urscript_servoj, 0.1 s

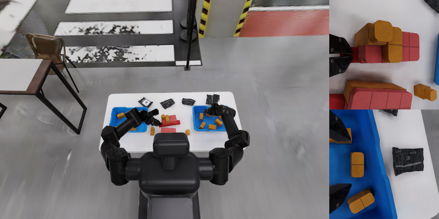R joints -41 -37 34 -65 -83 53 -40, 578 -362 89, 42 -11 -90, -25 -97 0, 77. L joints -49 30 -71 -64 17 17 -46, 504 77 38, 9 -56 -82, -99 -14 -1, 4. Camera -197 2 1437, 52 2 -86, 0 -100 -2
servoj([-0.7195, -0.6492, 0.5882, -1.1427, -1.4561, 0.9328, -0.7001]) # right
rq_move(66) # right
servoj([-0.8555, 0.5286, -1.2347, -1.1257, 0.3014, 0.2970, -0.8080]) # left
rq_move(246) # left

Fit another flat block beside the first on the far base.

servoj([-0.7424, -0.6383, 0.6016, -1.0956, -1.4379, 0.9321, -0.6746]) # right
rq_move(65) # right
servoj([-0.8549, 0.5287, -1.2383, -1.1223, 0.3004, 0.3072, -0.8098]) # left
rq_move(248) # left
